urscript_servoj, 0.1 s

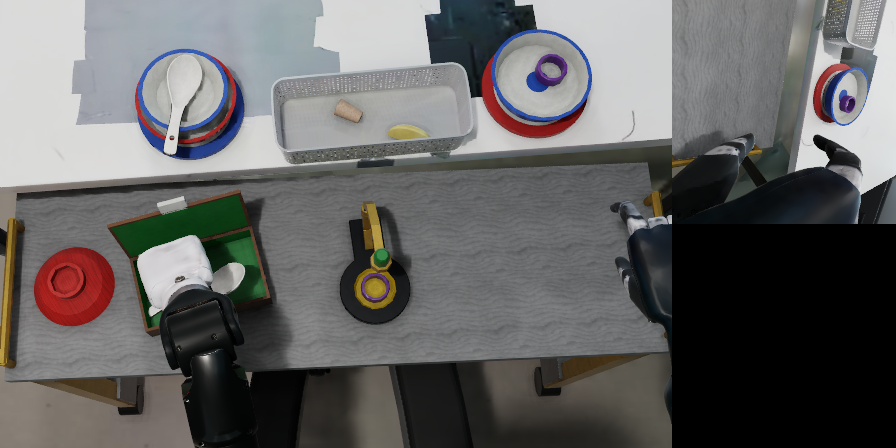R joints -5 -43 8 -37 -61 19 30, 400 -292 143, 56 12 -82, 81 17 57, 54, tips -3 82 170, -4 155 178, -13 98 123, -34 102 116, -48 104 110. L joints -21 -14 11 -8 117 6 -63, 397 174 -33, -30 -14 -94, 90 28 -33, 27, tips 3 121 132, 1 176 138, 10 127 91, 27 127 89, 49 130 87. Camera 172 20 1004, 28 -1 -96, -4 -100 0
servoj([-0.0869, -0.7545, 0.1356, -0.6393, -1.0653, 0.3230, 0.5233]) # right
rq_move(112) # right
set_thumb([-0.003, 0.082, 0.170]) # right
set_index([-0.004, 0.155, 0.178]) # right
set_middle([-0.013, 0.098, 0.123]) # right
set_ring([-0.034, 0.102, 0.116]) # right
set_little([-0.048, 0.104, 0.110]) # right
servoj([-0.3597, -0.2365, 0.1967, -0.1407, 2.0339, 0.1026, -1.0914]) # left
rq_move(166) # left
set_thumb([0.003, 0.121, 0.132]) # left
set_index([0.001, 0.176, 0.138]) # left
set_middle([0.010, 0.127, 0.091]) # left
set_ring([0.027, 0.127, 0.089]) # left
set_little([0.049, 0.130, 0.087]) # left

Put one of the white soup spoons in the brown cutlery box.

rq_move(99) # right
set_thumb([-0.003, 0.083, 0.170]) # right
set_index([-0.004, 0.154, 0.178]) # right
servoj([-0.3810, -0.2220, 0.2037, -0.0237, 2.0250, 0.1186, -1.0293]) # left
rq_move(255) # left
